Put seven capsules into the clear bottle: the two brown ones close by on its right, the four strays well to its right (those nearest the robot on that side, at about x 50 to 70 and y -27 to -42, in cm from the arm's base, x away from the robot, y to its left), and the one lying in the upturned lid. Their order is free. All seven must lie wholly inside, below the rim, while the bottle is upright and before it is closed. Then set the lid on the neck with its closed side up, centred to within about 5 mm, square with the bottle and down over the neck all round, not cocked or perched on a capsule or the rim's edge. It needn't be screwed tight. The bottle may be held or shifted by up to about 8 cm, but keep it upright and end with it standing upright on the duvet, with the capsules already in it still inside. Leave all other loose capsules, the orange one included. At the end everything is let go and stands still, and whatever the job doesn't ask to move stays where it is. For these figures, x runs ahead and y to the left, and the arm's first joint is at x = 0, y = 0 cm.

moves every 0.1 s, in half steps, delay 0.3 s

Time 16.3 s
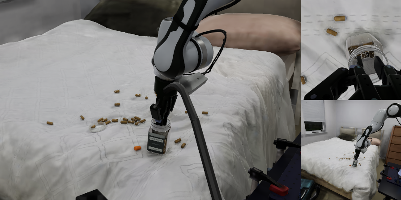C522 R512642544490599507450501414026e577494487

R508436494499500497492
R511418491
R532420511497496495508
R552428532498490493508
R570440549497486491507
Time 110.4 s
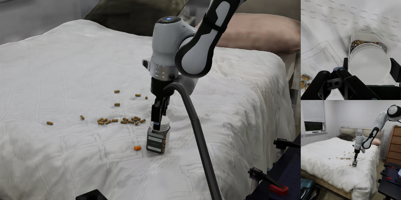C522 R511643545494599510474508404068e590496506

R513500498
R513500498
R513500498
R514500496
R500500500500500500490
R500500500
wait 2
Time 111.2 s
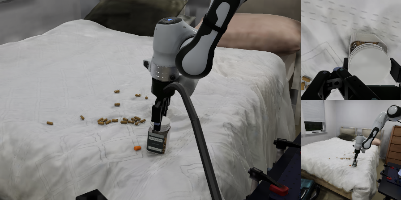C522 R511643545493599510473508404068e590496506

hold
hold
R499498502500500500520
R499498502500500500520
R499498502500500500520
R499498502500500500514
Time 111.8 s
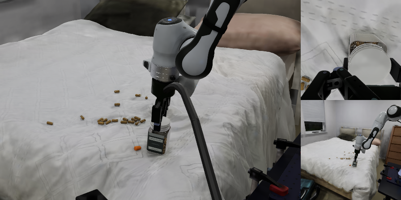C522 R511643545493599510473508404068e589496506

R496498499500500500505
R496498499
R496498499
hold
hold
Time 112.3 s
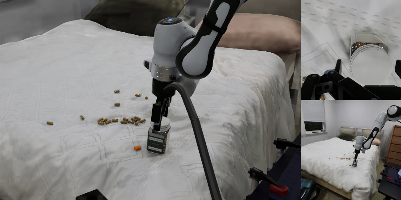C522 R512643545493599511473508404088e589496506

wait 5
R503472497
R504444493
R508418490
R517400487
R527396484
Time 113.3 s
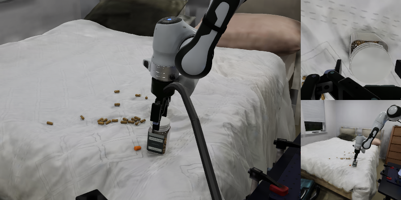C522 R511642545493599511472508404088e590495505

R534396482
R535428484
R532460487
R529486489
R524502491
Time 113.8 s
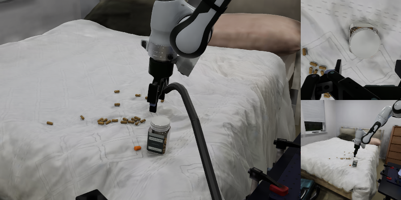C522 R509625544492599511471508405088e596487499

R522506492
R518504496
R514502496
R507498498
R503496499
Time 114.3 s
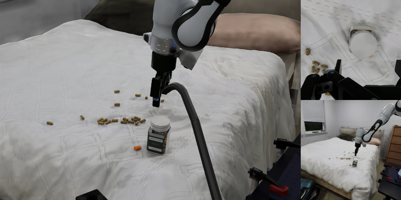C522 R511622543493599511472509404088e598484496

R501496498
hold
hold
hold
hold
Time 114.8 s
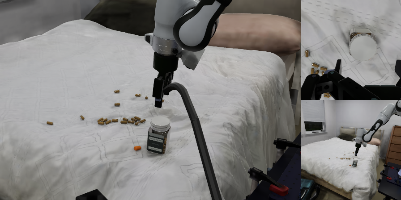C522 R513622543493599510473508404088e599484496

hold
hold
hold
hold
hold
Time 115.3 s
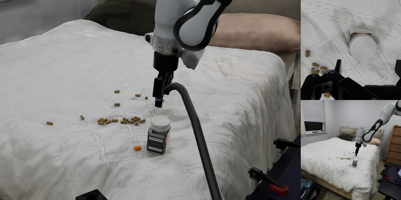C522 R513622543493599511473508404088e599484496

hold
hold
hold
hold
hold
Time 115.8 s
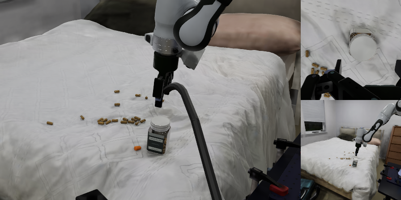C522 R513622543493599511473508404088e599484496

hold
hold
hold
hold
hold
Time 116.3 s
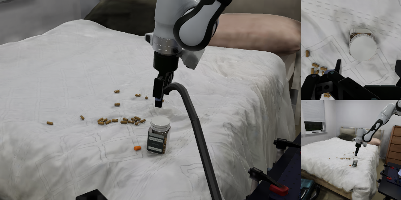C522 R513622543493599511473508404088e599484496

done
